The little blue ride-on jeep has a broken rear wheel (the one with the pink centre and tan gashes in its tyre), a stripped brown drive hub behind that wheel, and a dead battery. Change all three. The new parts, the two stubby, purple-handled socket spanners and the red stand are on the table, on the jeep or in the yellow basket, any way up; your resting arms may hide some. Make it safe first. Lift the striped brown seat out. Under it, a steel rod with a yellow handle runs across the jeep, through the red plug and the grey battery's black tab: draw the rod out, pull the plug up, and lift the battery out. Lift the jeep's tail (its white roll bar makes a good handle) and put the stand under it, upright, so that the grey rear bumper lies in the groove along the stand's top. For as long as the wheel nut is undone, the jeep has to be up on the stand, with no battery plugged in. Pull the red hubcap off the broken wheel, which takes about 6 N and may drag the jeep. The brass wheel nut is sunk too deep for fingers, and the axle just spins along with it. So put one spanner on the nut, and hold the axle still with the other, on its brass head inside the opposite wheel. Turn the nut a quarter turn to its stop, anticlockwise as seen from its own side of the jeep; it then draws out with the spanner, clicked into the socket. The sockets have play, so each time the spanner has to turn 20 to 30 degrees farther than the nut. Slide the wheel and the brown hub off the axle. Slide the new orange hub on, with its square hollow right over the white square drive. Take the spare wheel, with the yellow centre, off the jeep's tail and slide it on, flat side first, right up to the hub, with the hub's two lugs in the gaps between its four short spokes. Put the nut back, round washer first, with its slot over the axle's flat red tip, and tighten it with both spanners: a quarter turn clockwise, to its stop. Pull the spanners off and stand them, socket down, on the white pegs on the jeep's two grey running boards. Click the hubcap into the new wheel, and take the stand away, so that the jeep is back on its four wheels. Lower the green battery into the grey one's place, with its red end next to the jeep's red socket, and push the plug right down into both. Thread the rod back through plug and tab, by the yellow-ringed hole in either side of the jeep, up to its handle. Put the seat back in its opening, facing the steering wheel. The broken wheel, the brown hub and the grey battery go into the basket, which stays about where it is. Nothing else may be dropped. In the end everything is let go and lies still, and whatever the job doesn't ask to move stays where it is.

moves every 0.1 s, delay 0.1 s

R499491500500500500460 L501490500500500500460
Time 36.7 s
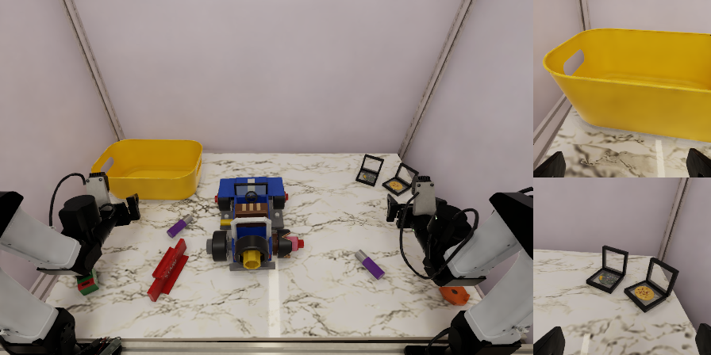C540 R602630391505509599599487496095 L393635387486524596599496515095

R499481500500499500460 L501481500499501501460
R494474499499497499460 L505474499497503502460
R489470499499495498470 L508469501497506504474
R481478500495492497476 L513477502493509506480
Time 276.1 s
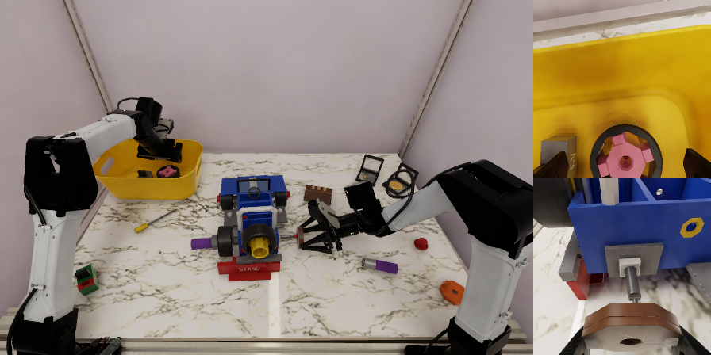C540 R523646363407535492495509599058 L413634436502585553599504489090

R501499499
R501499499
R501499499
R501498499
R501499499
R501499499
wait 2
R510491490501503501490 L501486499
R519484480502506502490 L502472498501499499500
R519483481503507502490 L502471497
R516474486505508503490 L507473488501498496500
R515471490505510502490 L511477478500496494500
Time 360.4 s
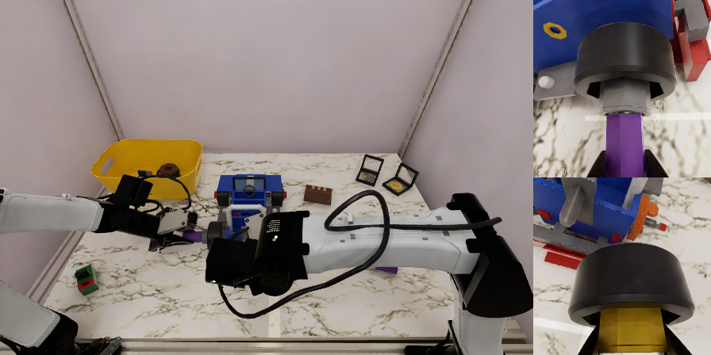C540 R508627332502585552592477533039 L449646362570568523504528404028

R527490498477477502490
R525490501478477506490
R523491502479476509490
R520494504480476512490
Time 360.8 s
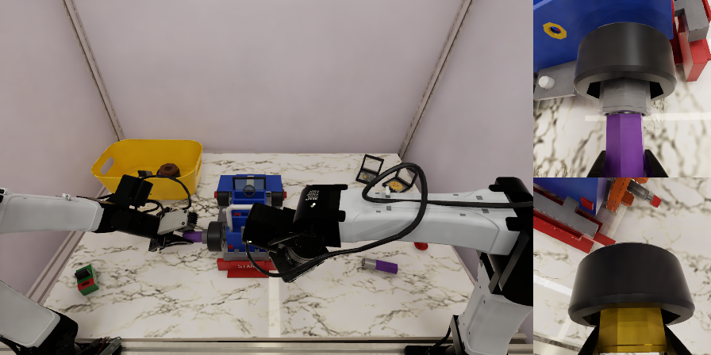C540 R520629335499595532585484551039 L449646362570568523504528404028

R517495504482475515490
R514496506485475519490
R511496508487475523490
R507495511491475527490
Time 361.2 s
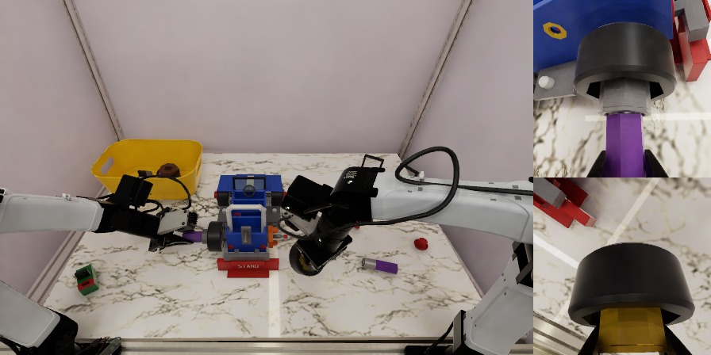C540 R532634339488599511576502565039 L449646362570568523504528404028

R504495514495476529490
R500495516500475531490
R497494518503475533490
R492493521508475535490
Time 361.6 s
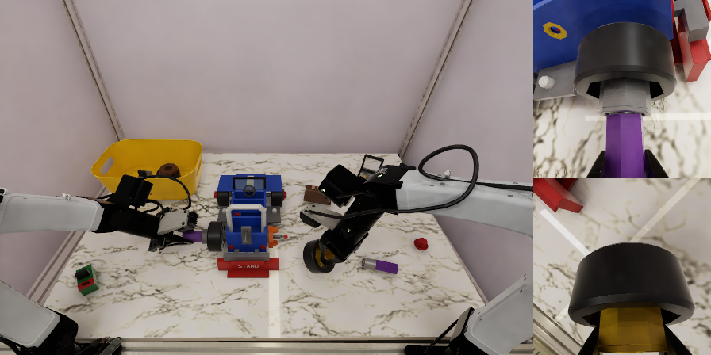C540 R540639345469595500565521573039 L449646362570568523504528404028

R490492523511475536490
R485490524515475536490
R482488525518475536490
R478488526520475535490
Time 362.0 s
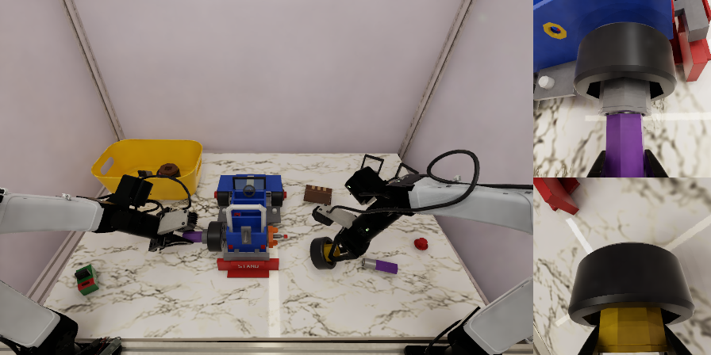C540 R544644352448586499548530583039 L449646362570568523504528404028

R477491525521475533490
R476493524521475531490
R475491522522475530490
R475489520522477528490
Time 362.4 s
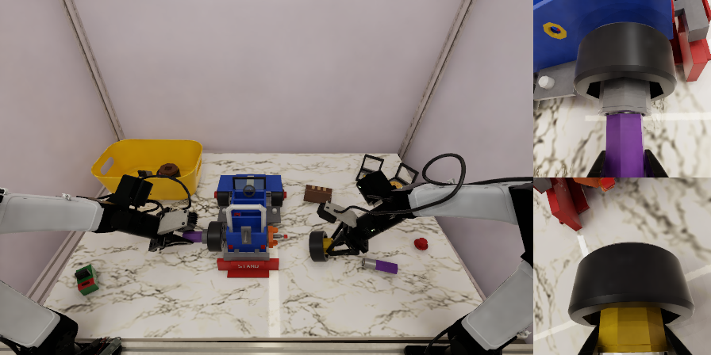C540 R542648359431572499526526593039 L449646362570568523504528404028

R476490516520479525490
R480489509515483520490
R481489506513486517490
R483489504510488515490
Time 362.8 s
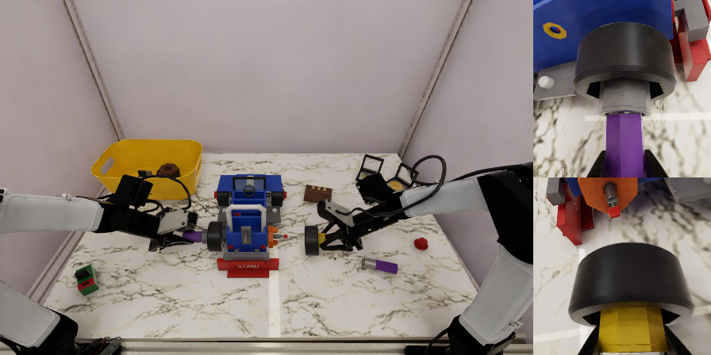C540 R538649363421561498510516598039 L449646362570568523504528404028

R484489504509489513490
R483488502507491512490
R483488501505493510490
R483488501504494509490
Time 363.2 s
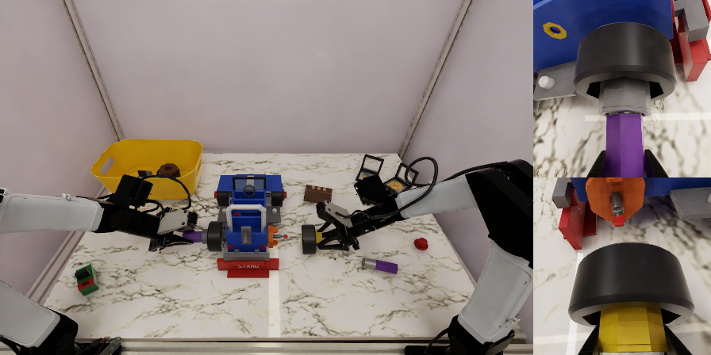C540 R536650365418557498504510599039 L449646362570568523504528404028

R484487501503495508490
R484487499502495507490
R485487498501495507490
R486487498501495507490
